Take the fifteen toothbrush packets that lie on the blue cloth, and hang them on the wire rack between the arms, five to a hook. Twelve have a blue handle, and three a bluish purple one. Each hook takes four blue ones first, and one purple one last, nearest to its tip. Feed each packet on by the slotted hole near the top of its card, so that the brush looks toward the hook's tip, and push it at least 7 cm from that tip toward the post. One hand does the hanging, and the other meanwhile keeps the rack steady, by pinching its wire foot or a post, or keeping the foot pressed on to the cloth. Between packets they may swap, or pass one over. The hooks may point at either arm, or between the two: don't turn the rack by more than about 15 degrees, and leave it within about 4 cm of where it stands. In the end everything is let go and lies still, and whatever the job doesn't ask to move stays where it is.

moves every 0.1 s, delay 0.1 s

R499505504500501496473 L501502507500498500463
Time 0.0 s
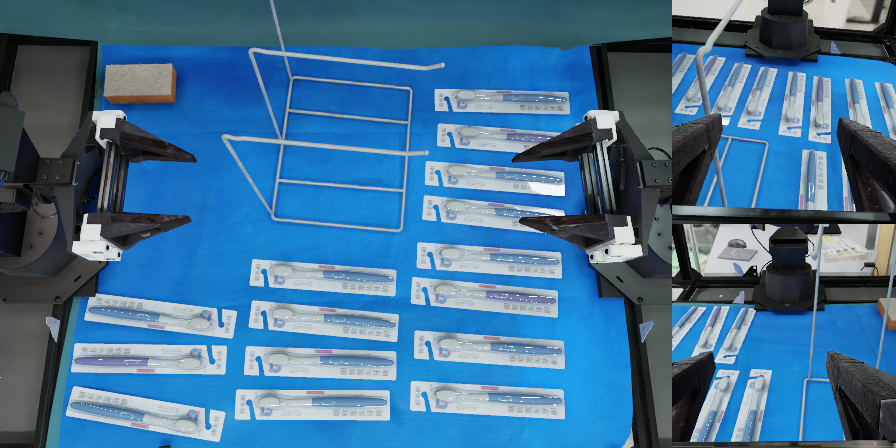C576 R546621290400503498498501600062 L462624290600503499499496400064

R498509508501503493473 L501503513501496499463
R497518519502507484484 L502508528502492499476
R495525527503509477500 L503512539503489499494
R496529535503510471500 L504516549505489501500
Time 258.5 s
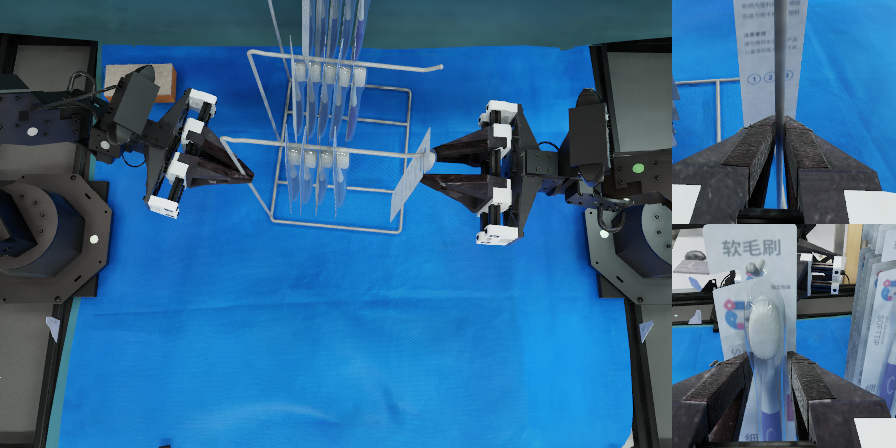C576 R521628298400500509509501600018 L474647301593525473473499404002

R499501498
R499501498
R500502498
R500501498
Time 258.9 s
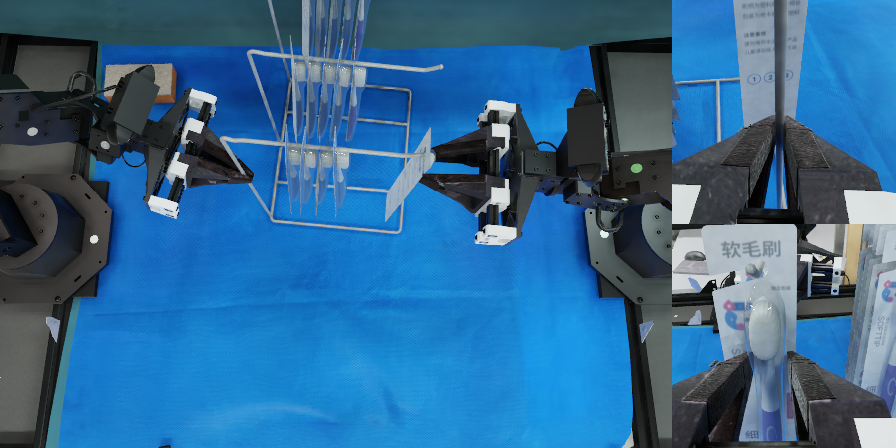C576 R521628298400500509509501600018 L474647301593525473473499404002

hold
hold
R500502498
hold
R501501498
R501501497
R501502496
R501501497
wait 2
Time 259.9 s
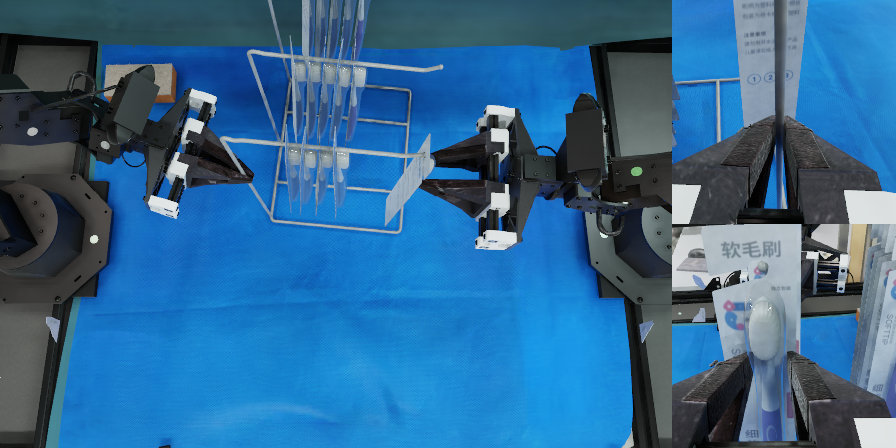C576 R521628297400501508508501600018 L474647301593525473473499404002

hold
hold
hold
hold
hold
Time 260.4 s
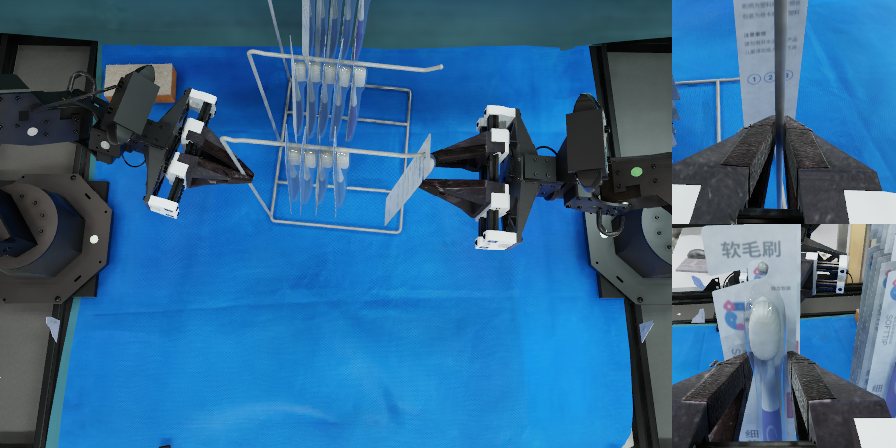C576 R521628297400500509509501600018 L474647301593525473473499404002

hold
R500501501
R500501502
R498501503
R496502503
R496502503
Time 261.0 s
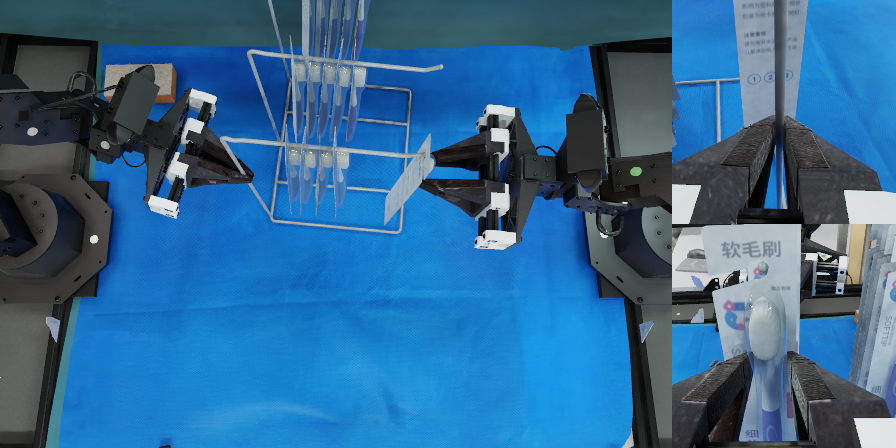C576 R520629297400501508508500600018 L474647301593525473473499404002

R497499502
R498499502
R498499502
R498499503
R498499502
R498499502
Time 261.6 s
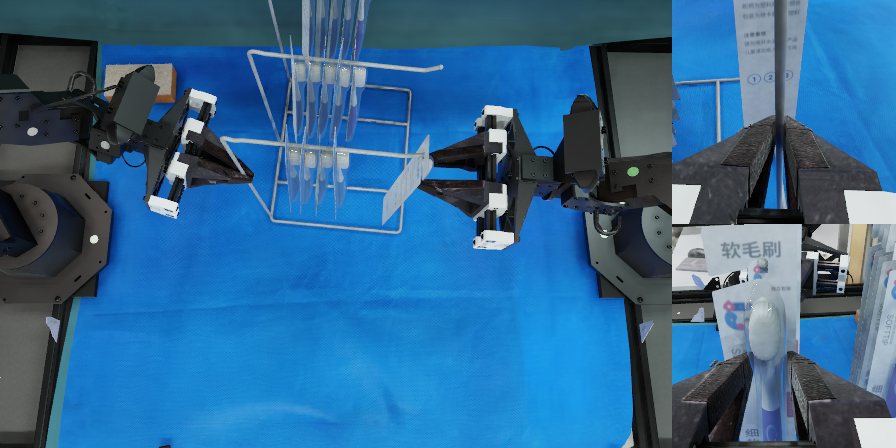C576 R520629297400500508508500600018 L474647301593525473473499404002

R498499502
R498499502
R499499502
hold
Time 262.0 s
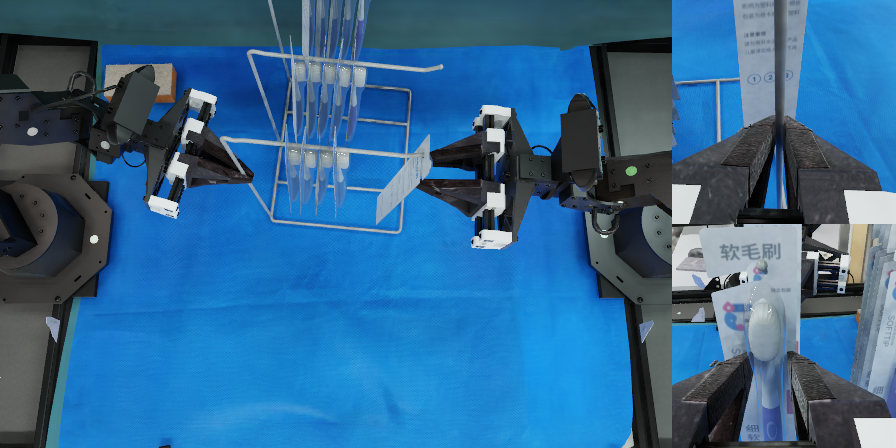C576 R520629297400501508508501600018 L474647301593525473473499404002

hold
hold
R500499502
R500499502
R498500501
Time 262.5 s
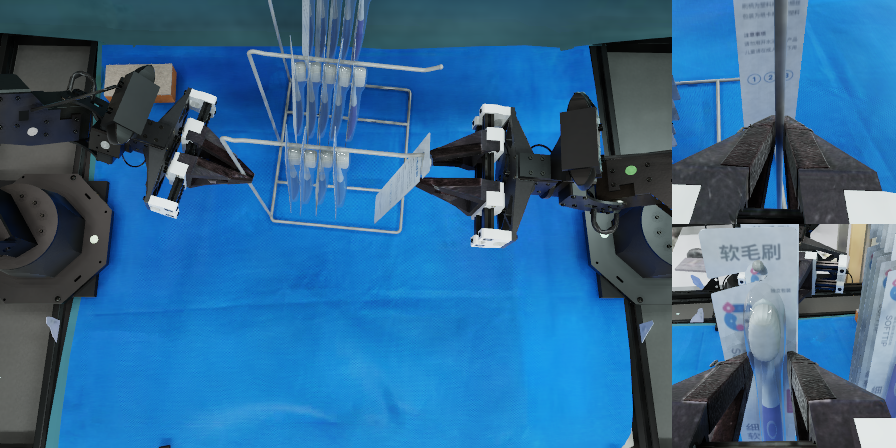C576 R519629297400501509509501600018 L474647301593525473473499404002

R496501501
R495502501
R495504500
R493506501
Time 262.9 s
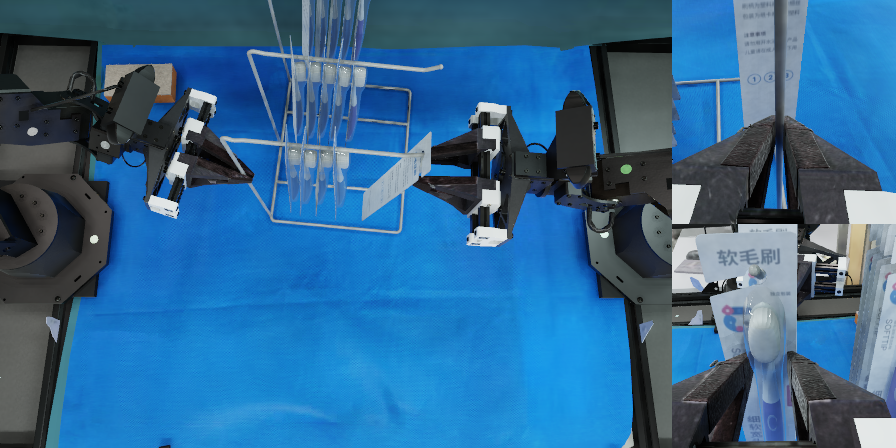C576 R518628298400500508508501600018 L474647301593525473473499404002

R491508501
R489508502
R488508502
R483508502
